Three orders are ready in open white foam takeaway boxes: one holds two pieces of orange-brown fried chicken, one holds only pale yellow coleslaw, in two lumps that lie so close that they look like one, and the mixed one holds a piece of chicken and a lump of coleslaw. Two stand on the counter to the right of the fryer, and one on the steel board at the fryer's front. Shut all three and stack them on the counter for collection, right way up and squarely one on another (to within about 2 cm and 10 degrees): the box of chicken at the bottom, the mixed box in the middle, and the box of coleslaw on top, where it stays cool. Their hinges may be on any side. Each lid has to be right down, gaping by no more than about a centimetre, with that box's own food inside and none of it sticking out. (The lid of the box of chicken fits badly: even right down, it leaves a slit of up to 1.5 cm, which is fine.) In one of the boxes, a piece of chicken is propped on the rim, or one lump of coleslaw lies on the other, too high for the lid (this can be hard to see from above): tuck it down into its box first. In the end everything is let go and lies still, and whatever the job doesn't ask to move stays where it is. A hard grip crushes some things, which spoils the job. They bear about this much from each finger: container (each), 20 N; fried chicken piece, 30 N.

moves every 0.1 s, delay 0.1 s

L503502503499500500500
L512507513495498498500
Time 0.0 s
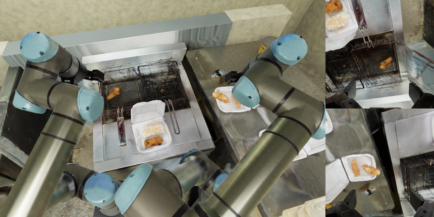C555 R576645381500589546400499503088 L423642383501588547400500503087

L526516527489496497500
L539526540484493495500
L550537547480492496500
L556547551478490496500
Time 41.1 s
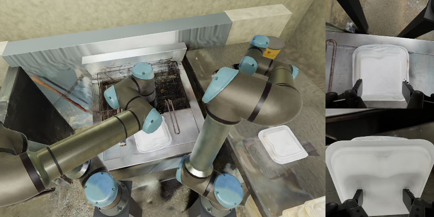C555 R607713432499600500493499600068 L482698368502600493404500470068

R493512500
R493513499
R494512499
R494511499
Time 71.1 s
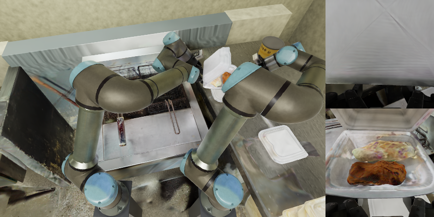C555 R597697433430571510514500599069 L557698438564577491486500401068

R509511507500497501500 L509509503500497500500
R509512508500497501500 L509510503500497500500
R510513508500496500500 L511509504500496500500
R510513508500496500500 L510511503500496500500
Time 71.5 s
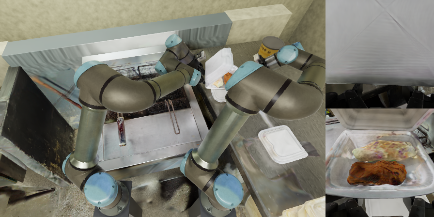C555 R601700436430571507510500599069 L560701440564576494490500400068

R510512508499496500500 L510511504500497500500
R510512509499496500500 L511510504500497500500
R510512509499496500500 L510511504500497501500
R508512507 L510508503500497500500
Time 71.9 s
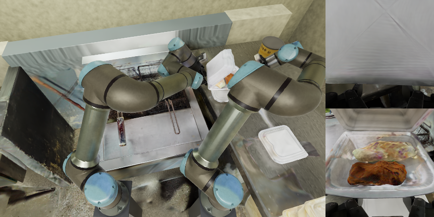C555 R604703439430571504505500600069 L563705441564577496494500400068

R508511507500497501500 L509508503500497500500
R508512507500497501500 L510508504500497500500
R510513509500496501500 L511509504500496500500
R510513508500497500500 L511509504500496500500
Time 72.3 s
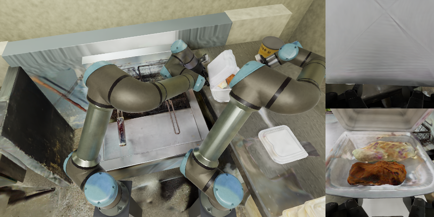C555 R607707442429571501502500600069 L566708442564577499498500400068

R510513509500496500500 L511510504500496499500
R510513508499496500500 L511511504500497500500
R510513509499496500500 L511509504500497500500
R508511507 L509507503500497500500
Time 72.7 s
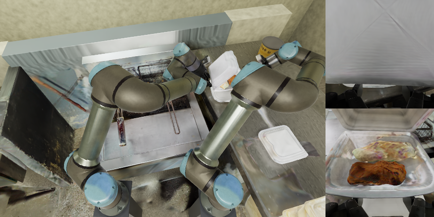C555 R611710445430571498497500600069 L570711444564577501503500400068

R507511506500498501500 L509508504
R508512506 L510509505
R510514507 L511512505500499500500
R511514507499499500500 L512510506
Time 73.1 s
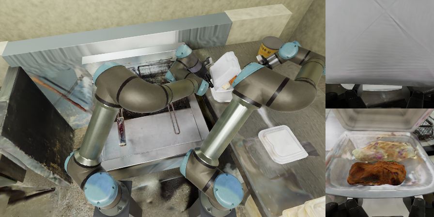C555 R614713448429571497495500600069 L573715445564577503505500400068

R510514507 L512511506500498500500
R510514507500498500500 L512510506
R509514506 L511510505
R507516504 L508511504
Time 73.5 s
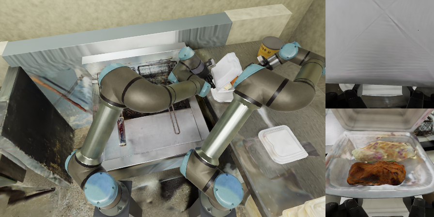C555 R618717451430571496493500600069 L577719447564577504507500400068

R505518503 L506514503
R503519502 L504515503
R502513501 L500510502
R501507500 L495504501
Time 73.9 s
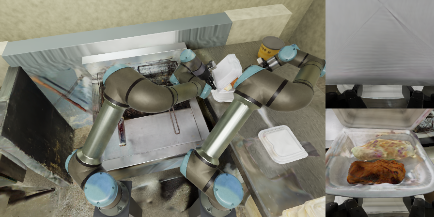C555 R619722452430571495493499600069 L578723448564577504507500400068

R500504499 L488500500
R500504499 L484498500
R500504499 L485493500500499501500
R500503499 L488488500500499503500
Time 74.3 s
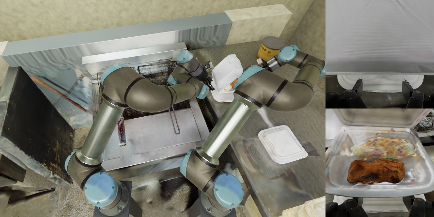C555 R620723452430571495493499600069 L575724448564577504507499400068

L490484501500499505500
L492486500500500504500
L494485501501500503500
L495484500
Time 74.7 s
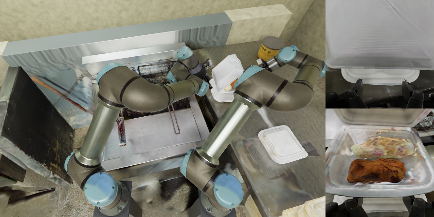C555 R620723452429571495493500600069 L571720448560580504508499400068

L495481501501500502500
L495481500500501502500
L494482501
L494481501500501502500
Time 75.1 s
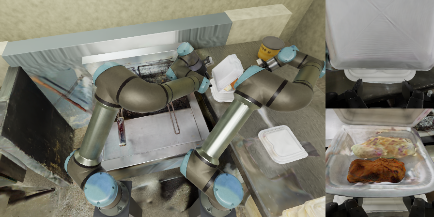C555 R620724452429571495493500600069 L569715447558582504507500400068

L494481501
L496485501
L499486501500500501500
L501485501
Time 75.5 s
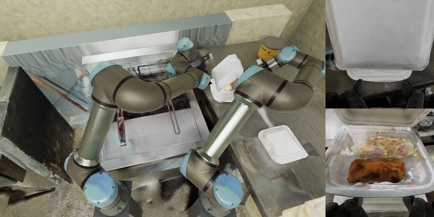C555 R620724452429571495493500600069 L567710447556583503506499400068

L503480502501500502500
L503480501
L503480501501500502500
L503481500
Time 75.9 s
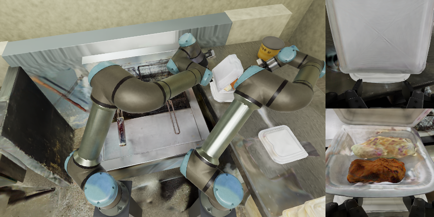C555 R620724452429571495493500600069 L568704448554584503506500400068

L504481500
L503485500500500501500
L504485501
L506484501
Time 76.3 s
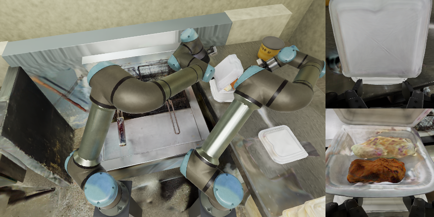C555 R620724452429571495493500600069 L569699448553585503506500400068

L508482501500500501500
L509483500
L509484500500500502500
L508486500
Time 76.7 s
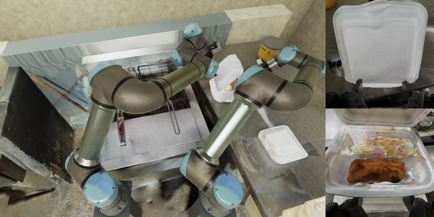C555 R620724452429571495493500600069 L572693448552586503506500400068

L508486500
L507488501500500501500
L507490501
L507491501
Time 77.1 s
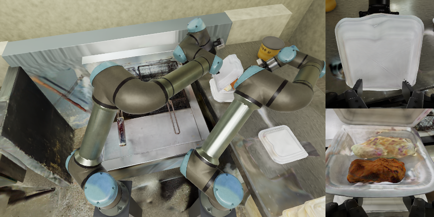C555 R620724452429571495493500600069 L574689448550586503506500400068

L507491500
L507492500
L506493500
L505494500
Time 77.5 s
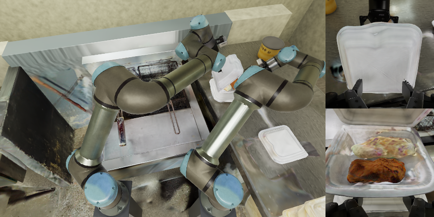C555 R620724452429571495493500600069 L576685448550587503506500400068

L505494500
L505495501
L504496501
L504496501
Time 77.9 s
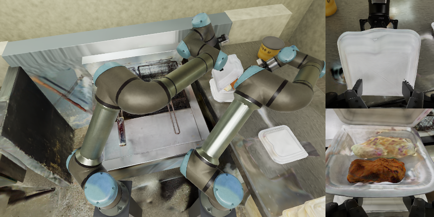C555 R620724452429571495493500600069 L578683448550587503506500400068

L503496500
L504496500
L502497500
L503497500
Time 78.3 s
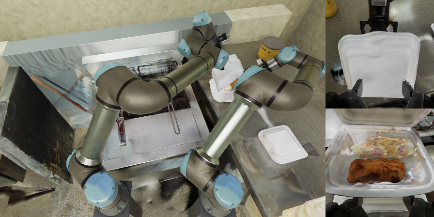C555 R620724452429571495493500600069 L579682448550587503506500400068

L502498500
L503498501
L502498501
L502498501
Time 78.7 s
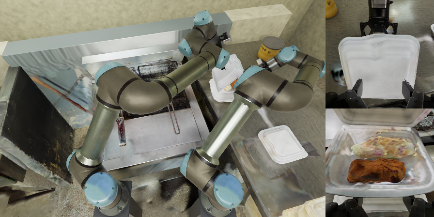C555 R620724452429571495493500600069 L580681448550587503506500400068

L502498500
L502498500
L503498500
L502498500
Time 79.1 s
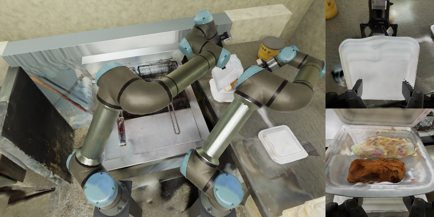C555 R620724452429571495493500600069 L580680448550587503506500400068

L503498500
L502498500
L502498500
hold
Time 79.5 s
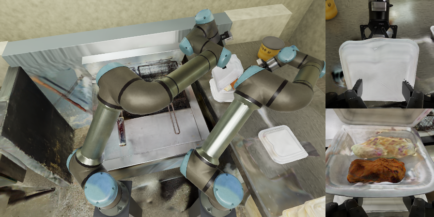C555 R620724452429571495493500600069 L581680448550587503506500400068

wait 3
L506501501
L512503501
L516504501
L516504500
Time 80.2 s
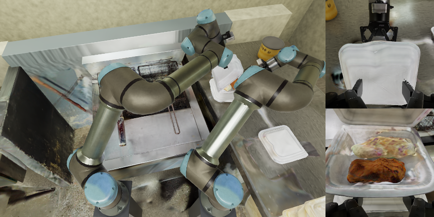C555 R620724452429571495493500600069 L584680449550587503506500400068

L516504500
L516504500
L515504500
L514506500
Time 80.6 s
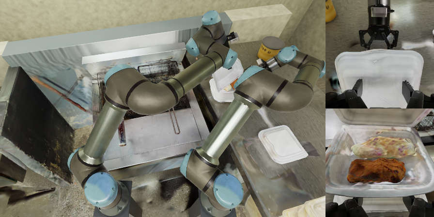C555 R620724452429571495493500600069 L589682449550587503506500400068

L514509500
L513511501
L514510501
L513510501
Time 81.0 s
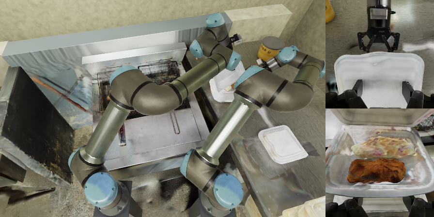C555 R620724452429571495493500600069 L594685449550587503506499400068

L514510500
L513511500
L510508500
L508509501
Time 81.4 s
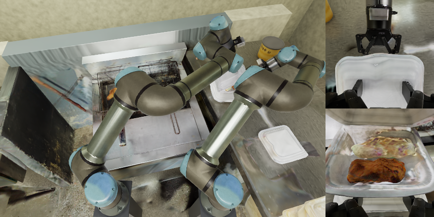C555 R620724452429571495493500600069 L599688450550587503506499400068

L508510501
L509512501
L509511500
L508510500
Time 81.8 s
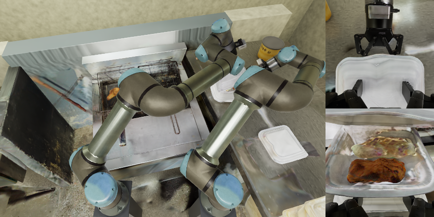C555 R620724452429571495493500600069 L602692450550587503506499400068

L507510500
L506508501
L506507501
L506506500
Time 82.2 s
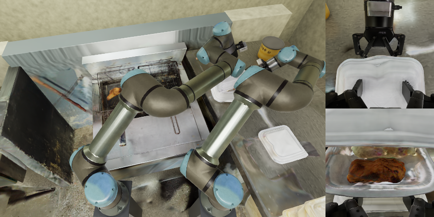C555 R620724452429571495493500600069 L604695450550587503506499400068

L505506500
L503505500
L503505500
L502505500
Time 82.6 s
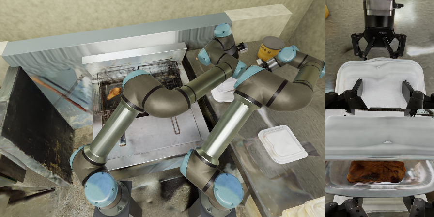C555 R620724452429571495493500600069 L606697450550587503506500400068

L502507500
L502506500
L502506500
L502504500
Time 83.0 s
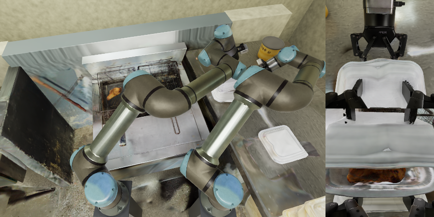C555 R620724452429571495493500600069 L606699450550587503506500400068

L501504500
L501503500
L501503500
L501503500
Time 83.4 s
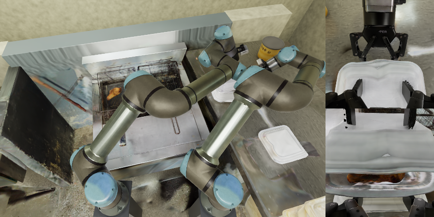C555 R620724452429571495493500600069 L607700450550587503506500400068

L501503500
L502503500
L502503500
L502503500
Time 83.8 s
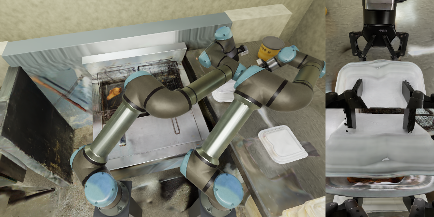C555 R620724452429571495493500600069 L607701450550587503506500400068

L501502500
L501502500
L501502500
L501502500
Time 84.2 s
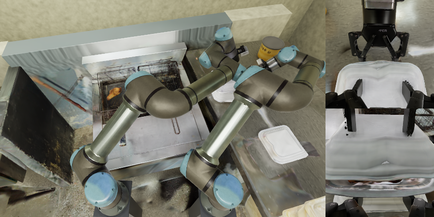C555 R620724452429571495493500600069 L608702450550587503506500400068

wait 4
L500501500
L500502500
L500503500
L499504500
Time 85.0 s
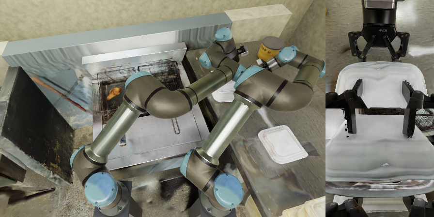C555 R620724452429571495493500600069 L608702450550586503506500400068

L499503500
L499503500
L500503500
L500504500
L499505500
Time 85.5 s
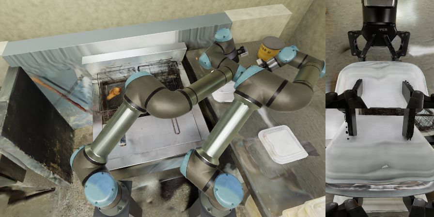C555 R620724452429571495493500600069 L608703450550586503506500400068

L499503500
L499503500
L500502500
L500503500
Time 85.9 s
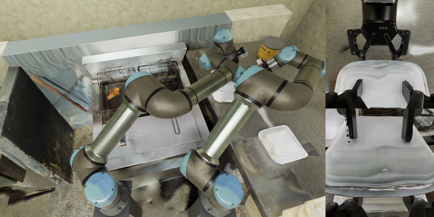C555 R620724452429571495493500600069 L608704450550586503506500400068

L500504500
L499504500
L499504500
L499504500
L500500500
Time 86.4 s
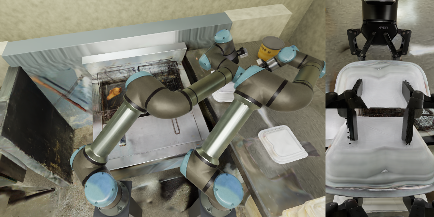C555 R620724452429571495493500600069 L608705450550586503506500400068

hold
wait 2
R504500500 L499495500
R507500500 L499489500
R510500500500501500500 L498483500
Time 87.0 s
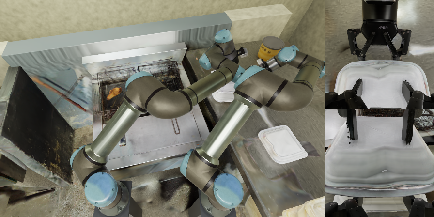C555 R620723452429571495493500600069 L608705450550587503506500400068

R508501500 L499483500
R507498500 L495484500
R507496501 L492485500
R508494500 L489483500
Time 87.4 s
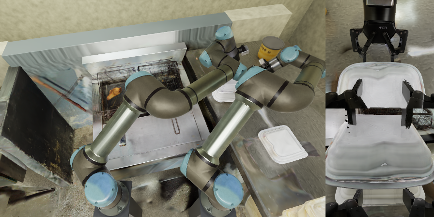C555 R623723452429571496494500600069 L607700450550587502506499400068

R508495500 L488484499
R507494500 L488484499
R507494500 L488484499
R510479500500500494500 L476476498
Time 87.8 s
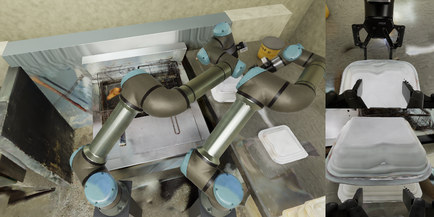C555 R625721452429571496494500600069 L604695450550587503506499400068

R513465500500500488500 L462468496
R510449501501500482500 L451461495
R504443501501500480500 L452460495
R494442500501500480500 L452461495
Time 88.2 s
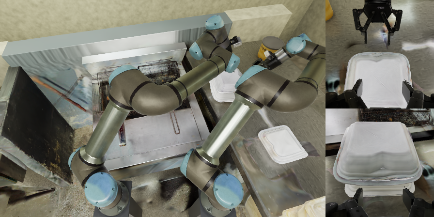C555 R629709452440580496494500600069 L591685448550587503506499400068

R488443500501500480500 L452461495
R490463500501500487500 L468475497
R495482500501500494500 L486488499
R500497500
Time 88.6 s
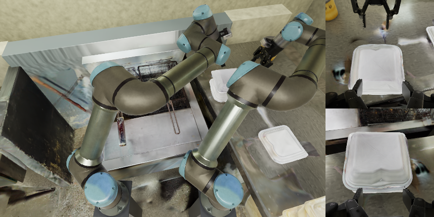C555 R626693452458591498494500600069 L577674446550587503506500400068

R500498500
R501498500
R501498500
R500498500
R500498500
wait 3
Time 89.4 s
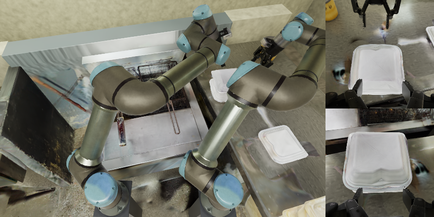C555 R626693452458591498494499600069 L577674446550587503506500400068

R504500497499501500500
R515502487498504498500
R530506472497509496500
R545511455496515493500
R556513439495520492500
R562515423493523490500
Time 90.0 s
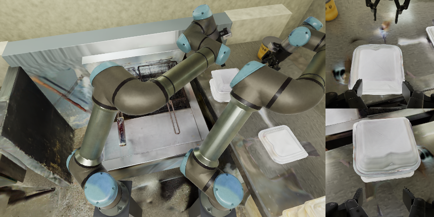C555 R638695442463593500507503600069 L577674446550587503506500400068

R562518409492526489500
R558520397491529488500
R551522387491532488500
R541523380490533487500
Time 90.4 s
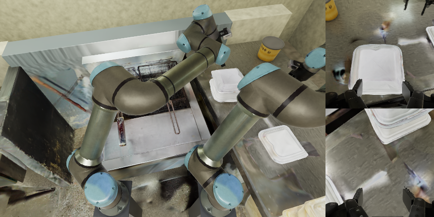C555 R661701410477597501540508591069 L577674446550587503506500400068

R528525378490534487500
R515525379490534488500
R503525384490533489500
R493524392491531489500
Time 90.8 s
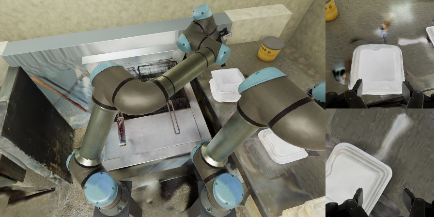C555 R673710367492600496575508566069 L577674446550587503506500400068

R486522404491528490500
R481519418493525491500
R480516435494521493500
R482513452495516495500
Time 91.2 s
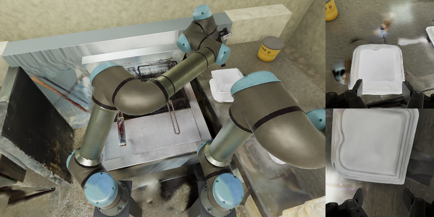C555 R669718333502599487593503536069 L577674446550587503506500400068

R488508471497510497500
R494504487498504499500
R498501497
hold
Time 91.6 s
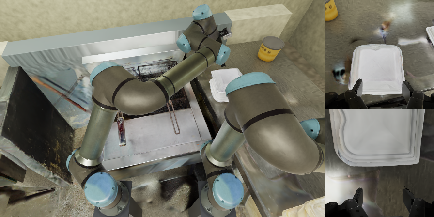C555 R666720323504598483597500525069 L577674446550587503506500400068

hold
hold
L503505489500504500500
L510518462500514500500
L517533428500527501500
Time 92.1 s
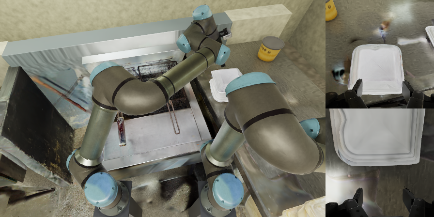C555 R666720323504598483597500525069 L578675444550587501503500400068

L518541406500534501500
L512539408500533500500
L506528433500524499500
L502513467500512499500
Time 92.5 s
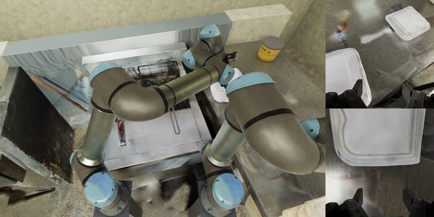C555 R665720323504598483597500525069 L584688414546587483466499406068

L501503491500503500500
hold
hold
hold
